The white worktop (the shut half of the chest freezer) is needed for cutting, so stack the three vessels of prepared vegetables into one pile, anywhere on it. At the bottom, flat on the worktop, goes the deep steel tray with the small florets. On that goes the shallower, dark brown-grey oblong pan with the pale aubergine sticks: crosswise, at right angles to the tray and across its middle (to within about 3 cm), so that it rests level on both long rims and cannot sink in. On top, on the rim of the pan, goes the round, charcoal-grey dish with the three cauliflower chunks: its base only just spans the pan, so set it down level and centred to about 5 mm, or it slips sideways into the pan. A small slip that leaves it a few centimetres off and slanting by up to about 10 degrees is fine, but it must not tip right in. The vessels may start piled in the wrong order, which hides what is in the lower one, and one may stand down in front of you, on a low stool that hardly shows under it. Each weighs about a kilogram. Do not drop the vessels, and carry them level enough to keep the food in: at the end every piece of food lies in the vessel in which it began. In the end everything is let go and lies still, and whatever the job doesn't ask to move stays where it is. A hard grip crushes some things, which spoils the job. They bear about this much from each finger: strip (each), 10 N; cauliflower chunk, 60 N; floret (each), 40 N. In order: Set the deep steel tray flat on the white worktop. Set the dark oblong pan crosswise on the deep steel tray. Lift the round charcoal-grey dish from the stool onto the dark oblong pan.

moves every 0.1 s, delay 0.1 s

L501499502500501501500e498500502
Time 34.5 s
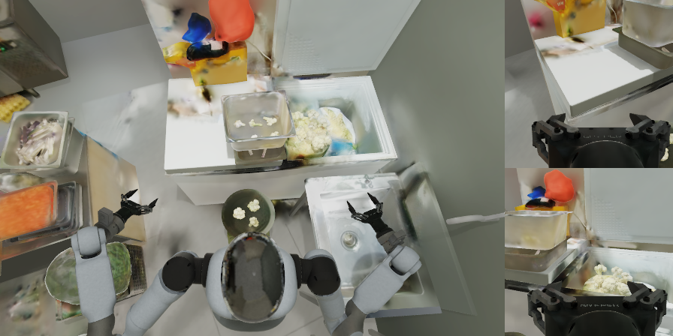C568 R622759328466525591594500535102e593774199 L395760329530558576593502462102e395729188

L503497509501504503500e491498508
L507494518503508507500e482496517
L511491526504512510500e475495525
L517487533505516512500e469493534
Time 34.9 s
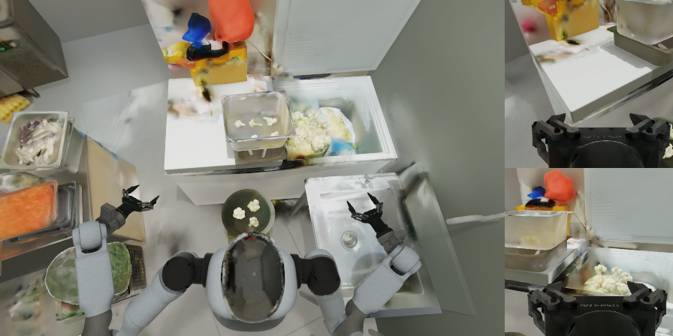C568 R622759328466525591594500535102e593774199 L398758336533558574587511453102e389727194

L522484539507519515500e466490543
L528483542508521517500e465487550
L536482544508523518500e466485557
L543481545509525519500e469482565
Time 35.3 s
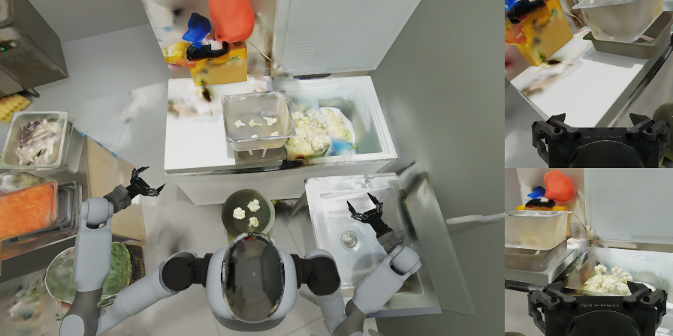C568 R622759328466525591594500535102e593774199 L410752353540560569563537431102e376722214

L550480544510527519500e474480569
L556481541510528520500e481478573
L560482537511528520500e488476574
L563483532511528519500e495475572
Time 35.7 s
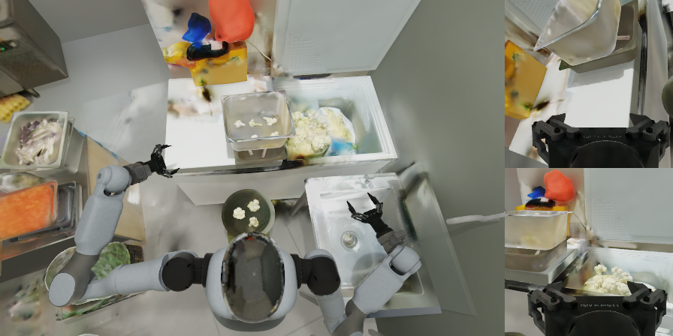C568 R622759328466525591594500535102e593774199 L432745371548564560517561422102e367713243

L563485527510527518500e502475570
L562488522510525518500e508476567
L558490516510523516500e513477560
L555493511508522514500e516479552
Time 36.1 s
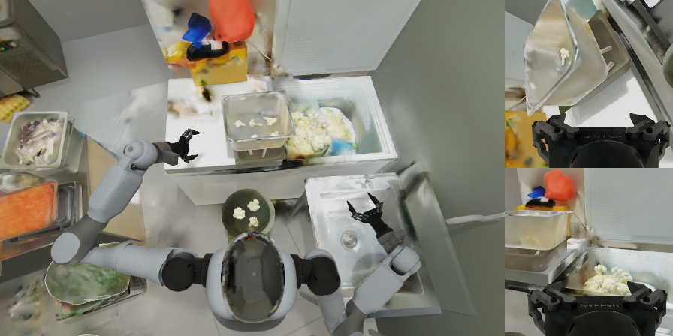C568 R622759328466525591594500535102e593774199 L458739380552569551471570435102e368704270

L547495508507518513500e517481545
L538496506506514510500e516485535
L528497503504511507500e512490525
L515498502502506504500e508494514
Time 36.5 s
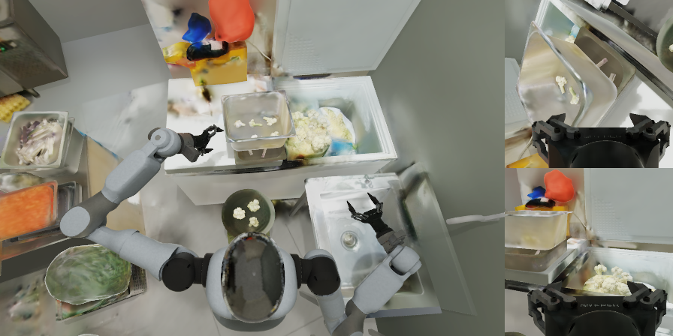C568 R622759328466525591594500535102e593774199 L475738383551573545446568450102e373697285

L506499501e503498505
hold
hold
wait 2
L501502501500500500462
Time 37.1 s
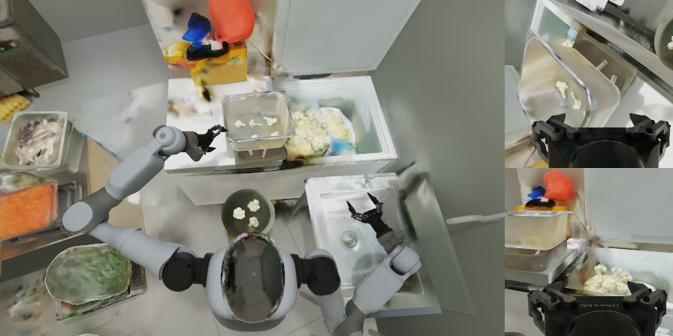C568 R622759328466525591594500535102e593774199 L476737383551573545445568451102e375696288

L501503502500500500462
L503506505500500500472
L504508507500500500491
L505511507
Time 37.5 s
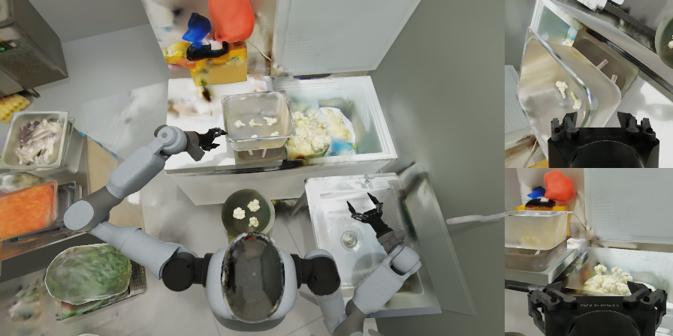C568 R622759328466525591594500535102e593774199 L477740385551573545445568451064e375696289

L505511507
L506511506
L506511507
L507511507
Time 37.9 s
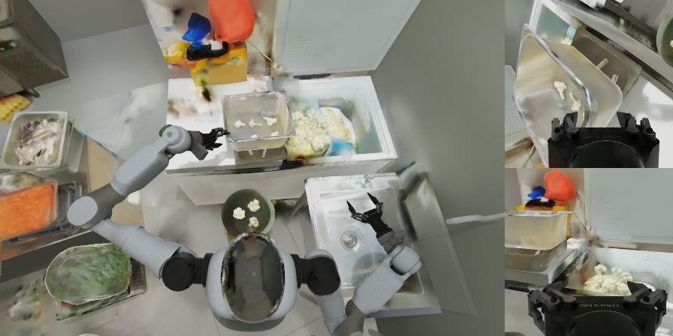C568 R622759328466525591594500535102e593774199 L480744388551573545445568452064e377697292

L507511506
L507511506
L506511506
L506511507
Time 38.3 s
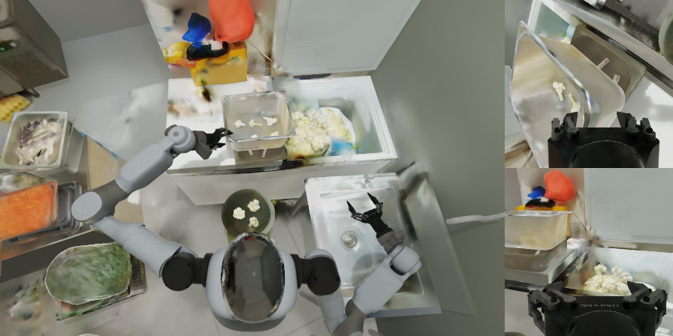C568 R622759328466525591594500535102e593774199 L483748390551573545445568451064e378697295

L506511507
L504507504
L503506503
L504507505
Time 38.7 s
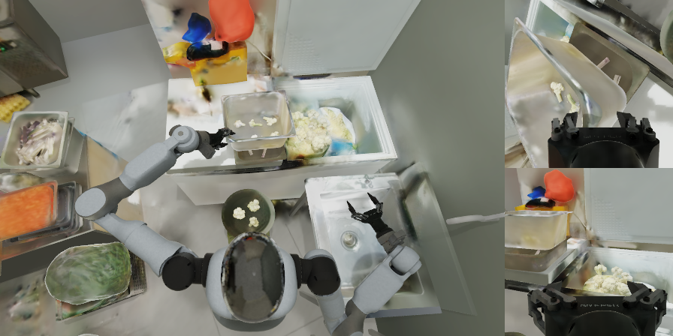C568 R622759328466525591594500535102e593774199 L485751392551573545445568451064e380697297

L503507503
L502504502
L502503503
L502503502500500500460
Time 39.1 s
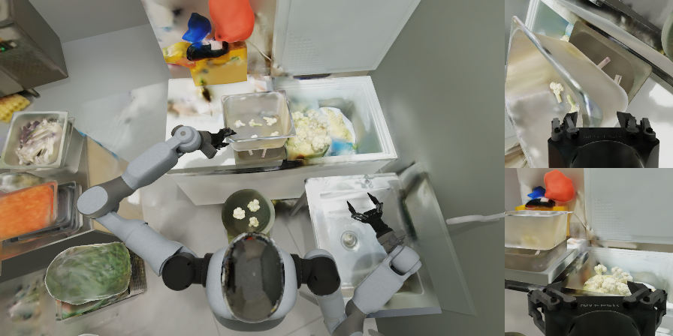C568 R622759328466525591594500535102e593774199 L486753393551573545445568451064e381698299

L500501501500500500460
L500500501500500500460
L500501501500500500460
L500501501500500500460
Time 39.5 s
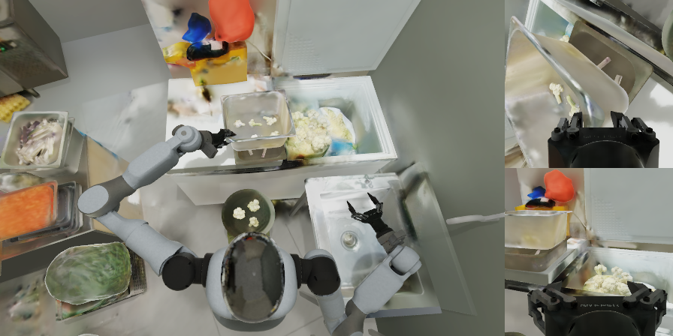C568 R622759328466525591594500535102e593774199 L486753393551574545445568452044e381698299

L500501501500500500460
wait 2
L500499500
L500498500
L500493500
L500489500
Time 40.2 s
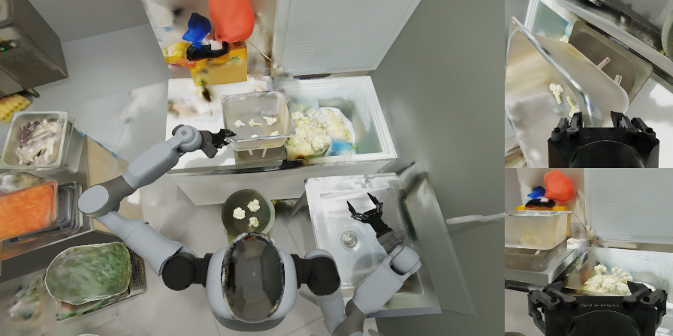C568 R622759328466525591594500535102e593774199 L486753393551574544444567451044e381697299

L500484502
L501480503
L502477504502500499460
L504474505503500498460
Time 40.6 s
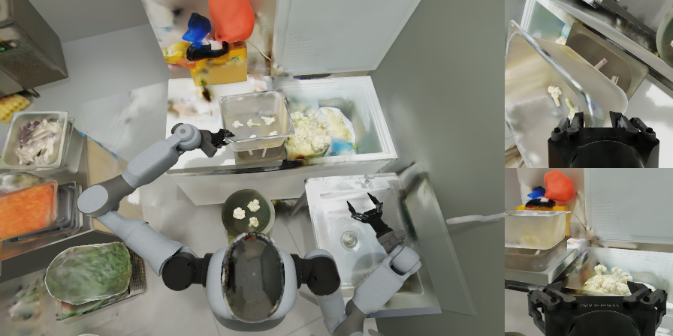C568 R622759328466525591594500535102e593774199 L485751392549576542443565449041e381696299

L505475506504500498460
L504477506504500498490
L504481506503500498490
L504483506503500497490
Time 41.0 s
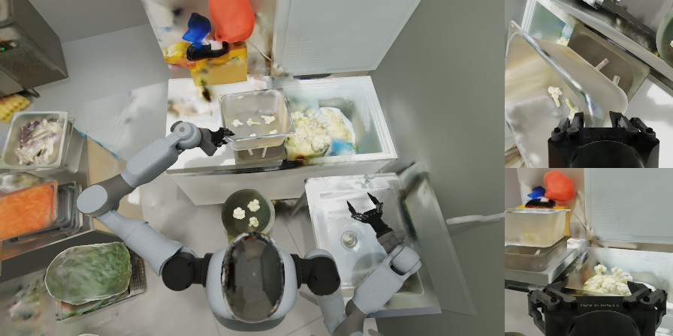C568 R622759328466525591594500535102e593774199 L485749392549576542443565449041e382696299

L504483506503500497490
L504484505504500498490
L503484506504500498490
L503487504502500498490
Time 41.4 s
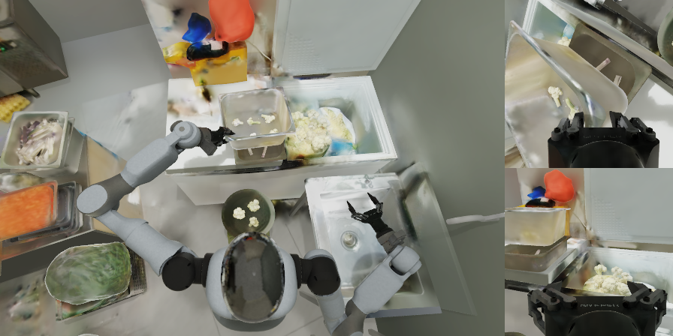C568 R622759328466525591594500535102e593774199 L486746393550575544444567451041e382695299

L502493502
L500497501
hold
hold
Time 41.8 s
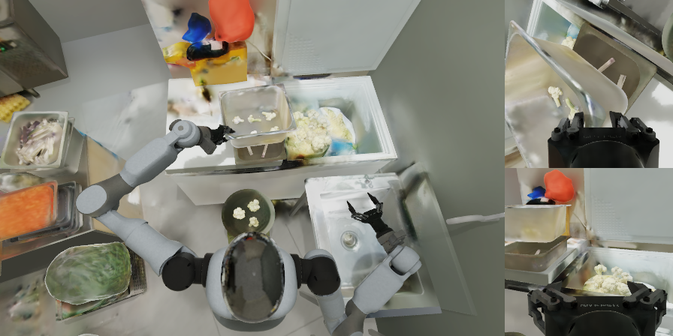C568 R622759328466525591594500535102e593774199 L486745393551574544445567451041e381695299

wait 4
L490500502500499500490e496502494
L462499505501496500490e485506479
L425499508501491500490e474512459
L395502505500487500490e468518443
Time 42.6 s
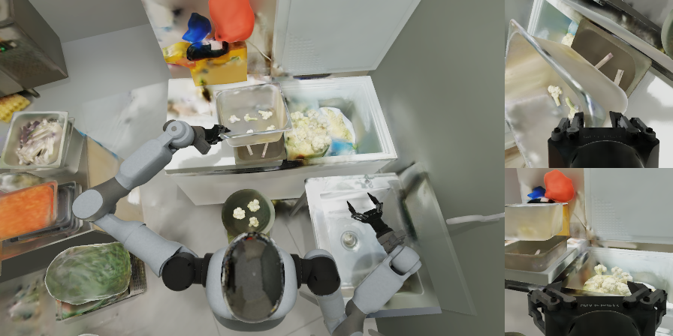C568 R622759328466525591594500535102e593774199 L471744394549573548447568450041e376698289

L382507495499486500490e470521433
L382510484499487499490e476522429
L395513475498488499490e484522434
L419515473498490500490e492518448
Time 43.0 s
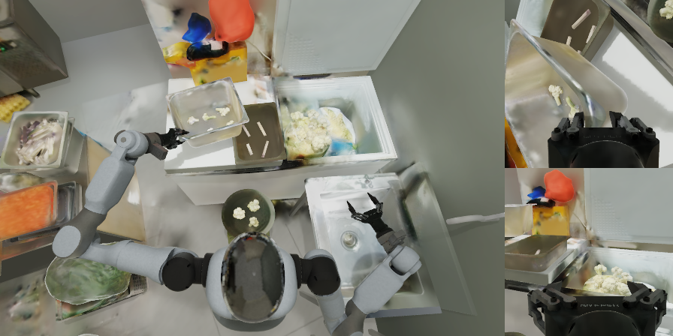C568 R622759328466525591594500535102e593774199 L419748387538573556459568439041e367706263

L453510481499495500490e497511468
L486504491e499504489
L502502497
L504502499
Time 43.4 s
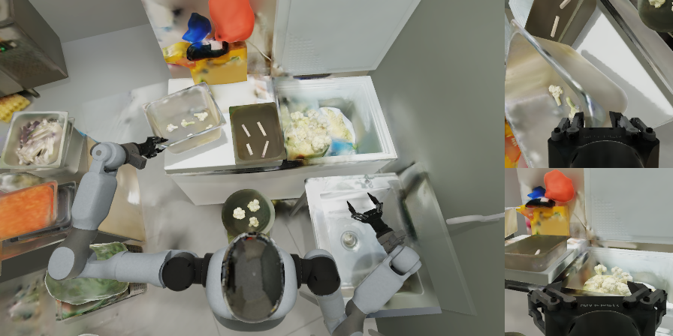C568 R622759328466525591594500535102e593774199 L410749383536573558461568438041e365710253

L504503498
L503503498
L503502499
hold
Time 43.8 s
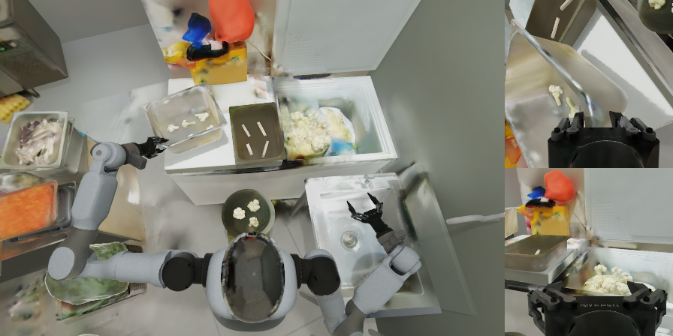C568 R622759328466525591594500535102e593774199 L411749383537573557461568438041e365710254

hold
hold
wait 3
L500503500
L500506500
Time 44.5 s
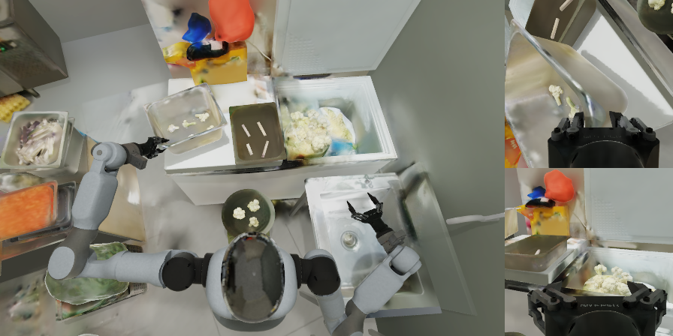C568 R622759328466525591594500535102e593774199 L411750383537574557461568438041e365710254

L499511500
L499513500499499500490
L498515499
L498515500
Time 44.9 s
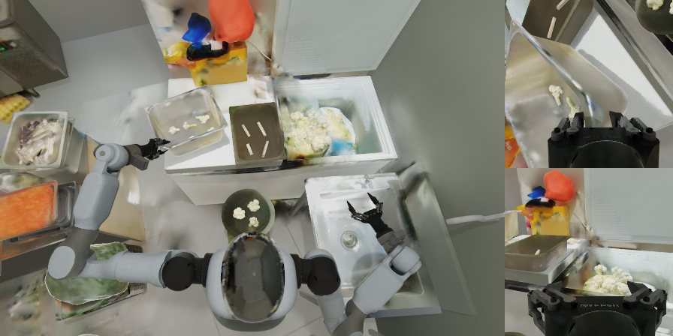C568 R622759328466525591594500535102e593774199 L411755383536574556461567437041e365710253

L499514500
L499514499
L499514499
L499514499
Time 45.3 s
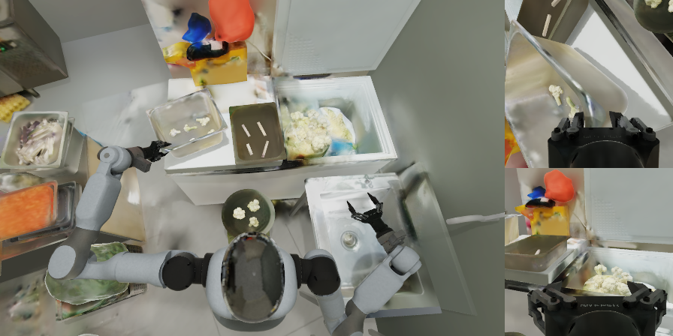C568 R622759328466525591594500535102e593774199 L411761383536574556461567437041e365710253

L499509500
L499508499
L499508500500500499490
L499509499
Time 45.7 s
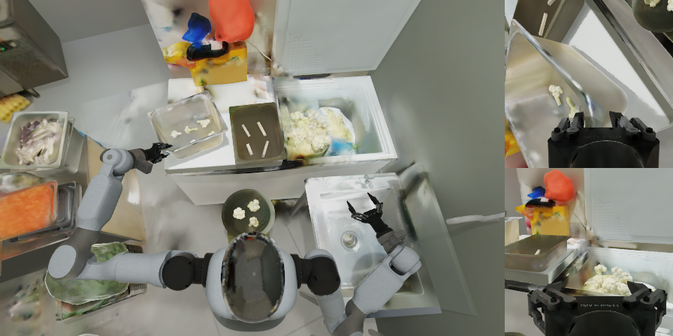C568 R622759328466525591594500535102e593774199 L411765383537574556461567436041e365710252

L498509500
L498508501
L498508500
L498507500
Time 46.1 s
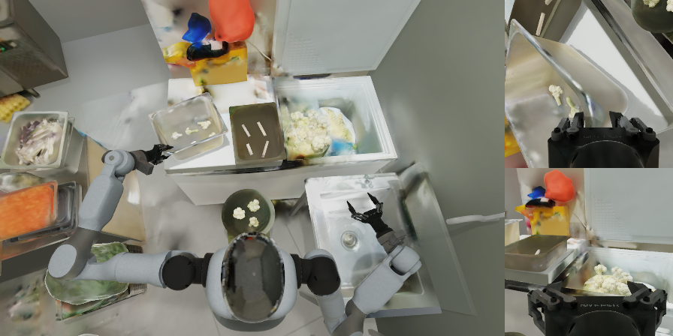C568 R622759328466525591594500535102e593774199 L411768383537574556462567436041e365710252

L498506500
L498505500499499500490
L498505500
L499505500
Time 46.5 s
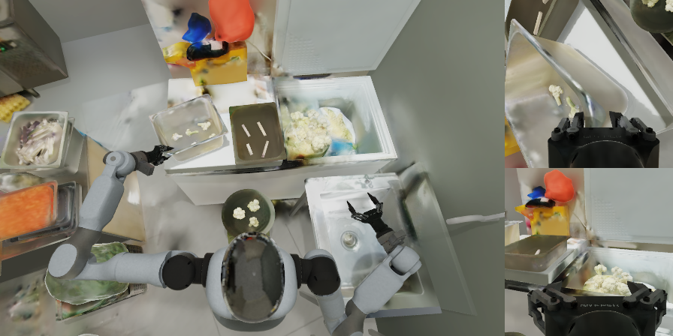C568 R622759328466525591594500535102e593774199 L411770383537575555462566435041e365710252

L499505500
L500504501
L500504501
L499504501
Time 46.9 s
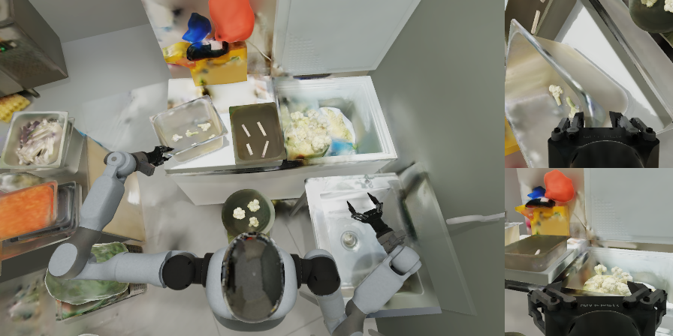C568 R622759328466525591594500535102e593774199 L411771383537575555462566435041e365710253

L499505500
L499505500
L500504500
L500503500
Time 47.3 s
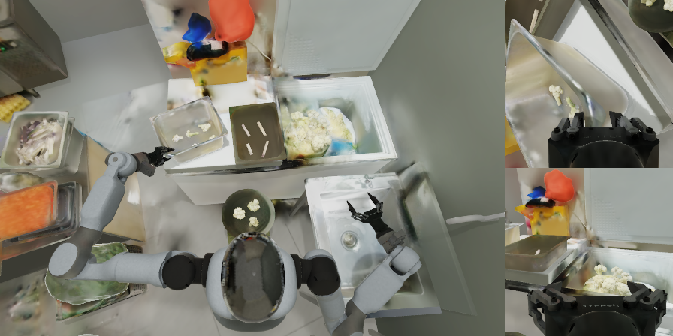C568 R622759328466525591594500535102e593774199 L411773383536575555462566435041e365710253

L500504501
L500503501
hold
hold
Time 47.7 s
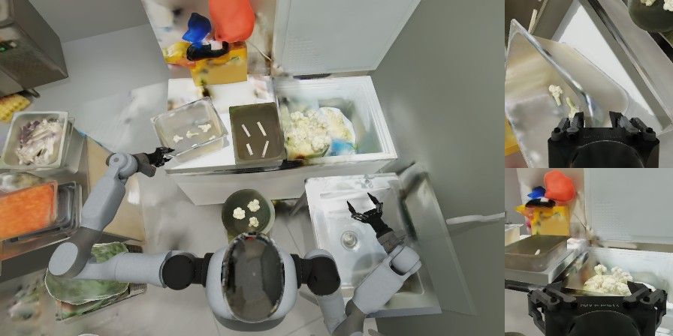C568 R622759328466525591594500535102e593774199 L411774383537575555462566435041e365710253

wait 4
L499500500500500500516
L499500500500500500516
L499501499500500500513
L498508494
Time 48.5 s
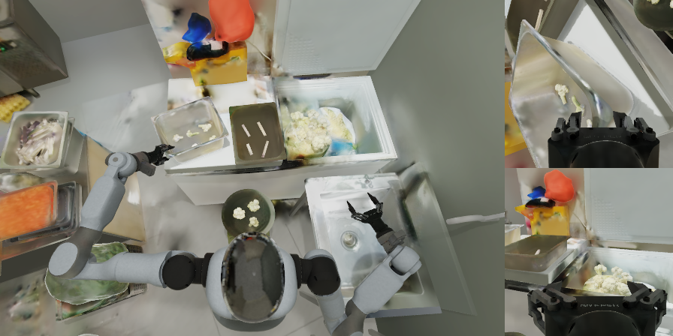C568 R622759328466525591594500535102e593774199 L411772384537573557463568437055e365710253

L497507493
L497503494
L496498494
L496494492
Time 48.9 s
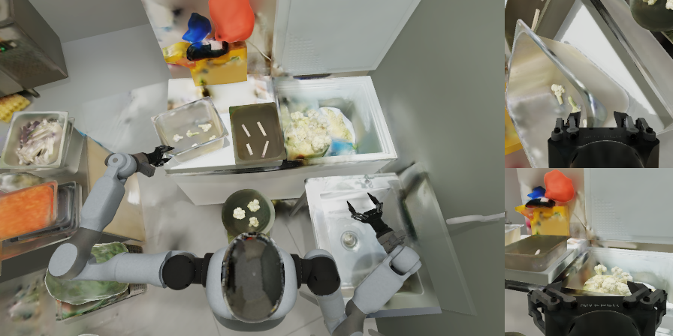C568 R622759328466525591594500535102e593774199 L410773383537574556463567436055e365710251

L495490492
L496490492
L495490492
L495490491
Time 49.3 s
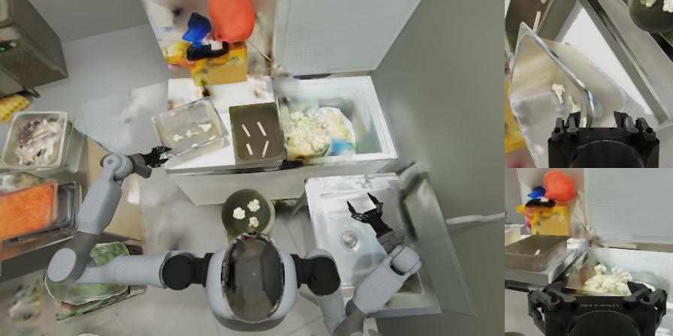C568 R622759328466525591594500535102e593774199 L408769380537574556463567436055e365711248

L495490492
L495490492
L495490492500500500505
L495490492500500500505
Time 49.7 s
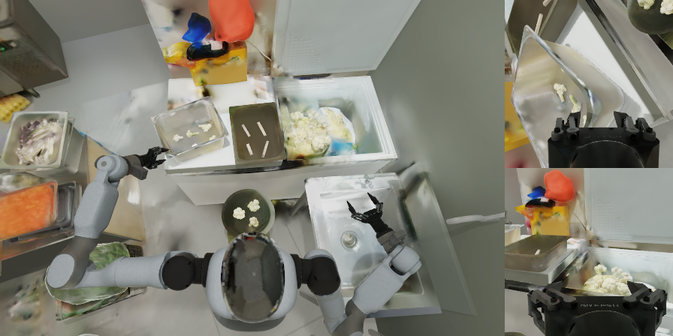C568 R622759328466525591594500535102e593774199 L406764376537574556463567436057e366712245

L496489493
L496489493
L497489494
L497490495
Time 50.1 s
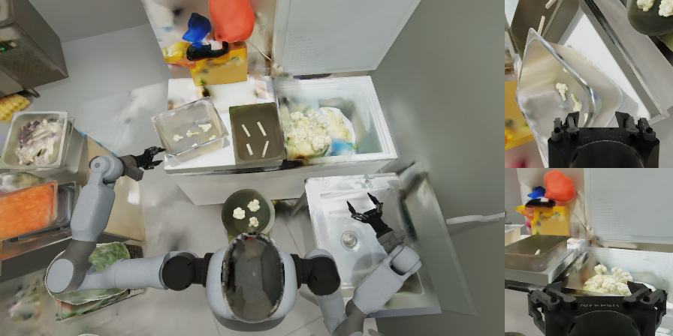C568 R622759328466525591594500535102e593774199 L404759374537574556463567436059e366712243

L498492497
L498495497
L498498498
hold
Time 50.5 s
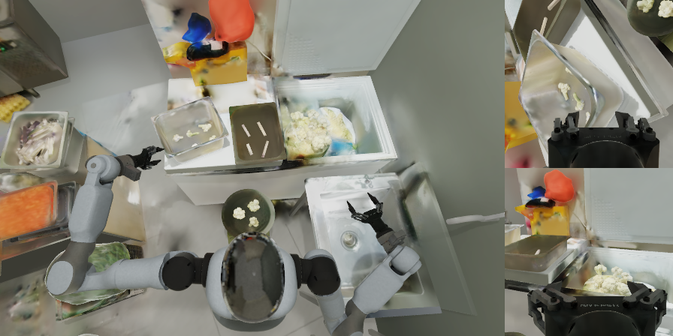C568 R622759328466525591594500535102e593774199 L404757373537574556463567436059e366713242

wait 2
L496504498e500501498
L489515498501498502500e501503491
L479530496502496503500e502506483
L476544490503496503500e504510476
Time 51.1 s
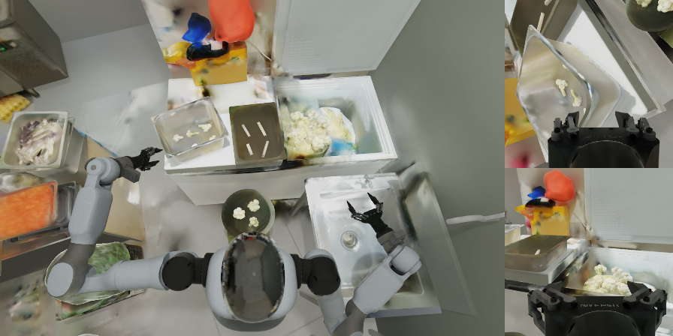C568 R622759328466525591594500535102e593774199 L399763373533574558462567436059e367715238

L476555483503497503500e506514470
L484563475503499502500e508517467
L496568469503501501500e511520466
L511570463503503498500e513522466
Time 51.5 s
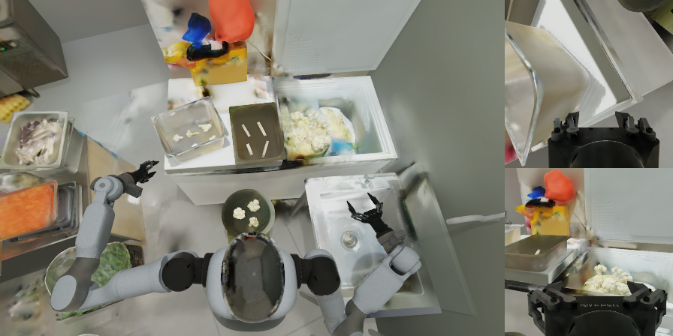C568 R622759328466525591594500535102e593774199 L390787364528572564461569440059e370721226

L529567460503505496500e516524467
L544561458503507494500e517525469
L557550460504509492500e518524473
L560540463504509491500e517521477
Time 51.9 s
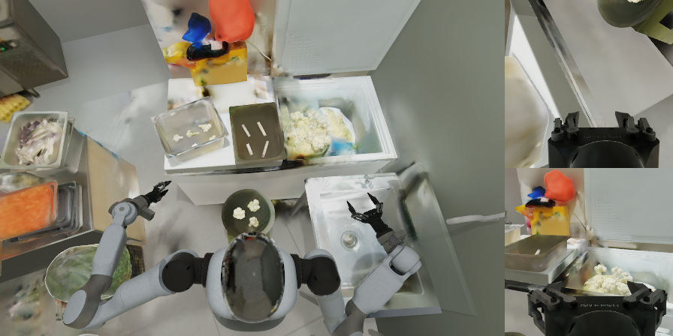C568 R622759328466525591594500535102e593774199 L406812348539565565460576448059e377730214

L558529468504508491500e515518482
L548518476503506492500e512514487
L531509486501504495500e507509493
L513502495e503504498
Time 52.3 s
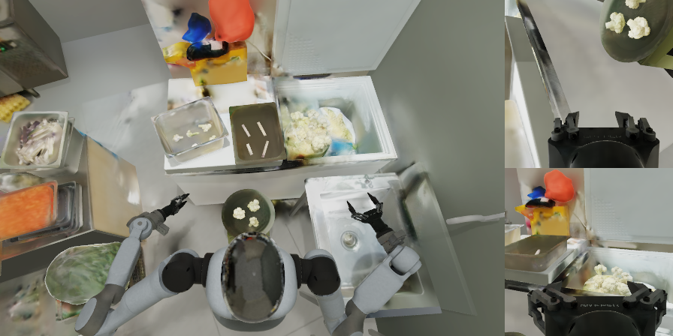C568 R622759328466525591594500535102e593774199 L425821339551558563464581455059e382736208

L504499499
hold
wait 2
L499504500501499499500e502503499
L494515502501498499500e503509501
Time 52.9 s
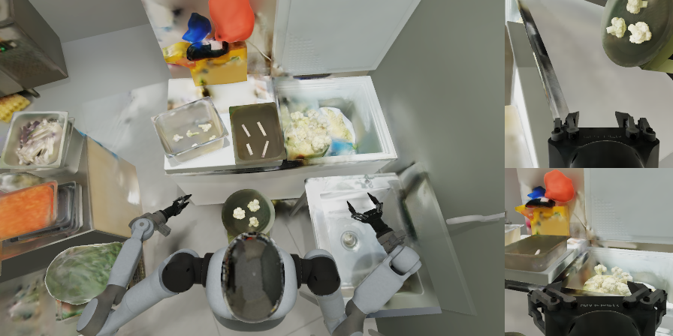C568 R622759328466525591594500535102e593774199 L426821339552557564464582456059e383739208

L487532502501496499500e505516503
L484546501502496499500e507523506
L487561496502497499500e510529509
L494571492501498499500e512534514
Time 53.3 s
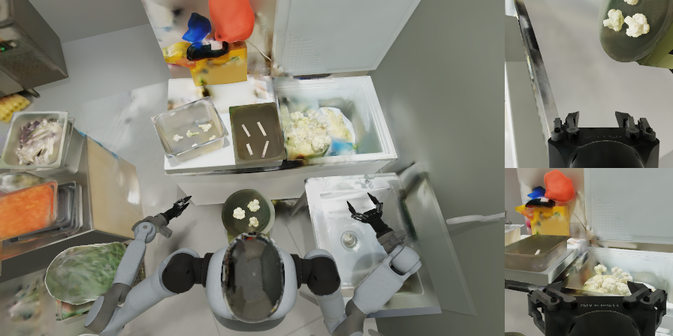C568 R622759328466525591594500535102e593774199 L423837339551553568467585459059e386747210

L507579485501501499500e513536518
L521580479501505499500e514537523
L533579471500509498500e516537527
L541572467500513498500e516535530
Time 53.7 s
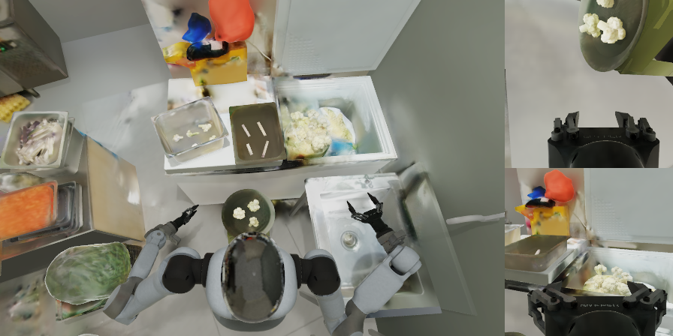C568 R622759328466525591594500535102e593774199 L433867332558549565466587465059e391761219

L544564464500516499500e516531533
L542554464499517499500e515527533
L536543464499517499500e513522531
L528533468500515499500e511516527
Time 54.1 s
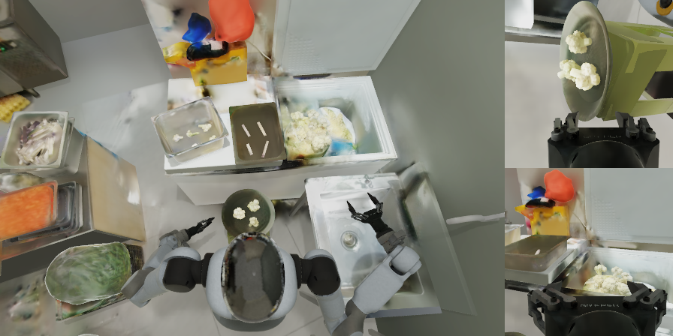C568 R622759328466525591594500535102e593774199 L454888318575546548461589475059e397773231

L518524475500511500500e508511521
L508515485499507500500e505506513
L501506494e502502505
L498502500
